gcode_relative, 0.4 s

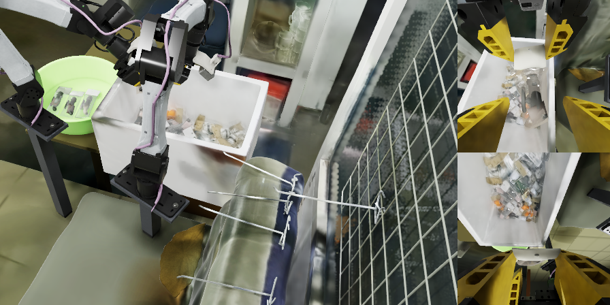R 294 -87 487, -13 22 -97, -89 -45 2, 55. L 250 -15 483, 31 -68 -66, -91 -42 1, 78. Camera -490 -666 1300, 59 28 -76, 54 -83 12

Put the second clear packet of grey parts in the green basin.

T1 G91 G1 X0.0 Y0.0 Z0.0 A0.0 B0.0 C0.0 S49.2
T2 G91 G1 X3.7 Y-8.0 Z-7.5 A-0.2 B-0.2 C0.0 S77.9
